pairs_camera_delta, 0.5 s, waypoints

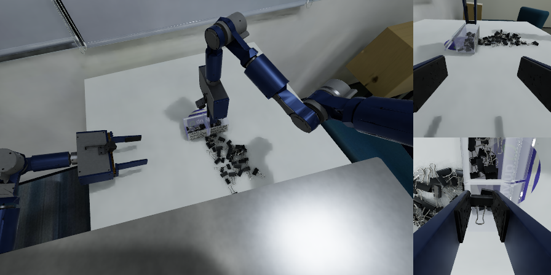R 19 -73 716, 0 52 85, -29 -81 50, 24. L -218 40 644, 87 -11 48, 36 80 -49, 86. Base. Head -14 58. Camera 655, 0 -52 -85

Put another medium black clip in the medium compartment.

R: position x=+2 y=+2 z=+20 rotation rx=+0.2 ry=-0.1 rz=+0.2 grip=-10 | L: position x=+0 y=+0 z=+0 rotation rx=-0.1 ry=-0.1 rz=-0.1 | base forward=+0 left=+0 turn_left=+0.0 | head pan=+0.1 tilt=-0.1
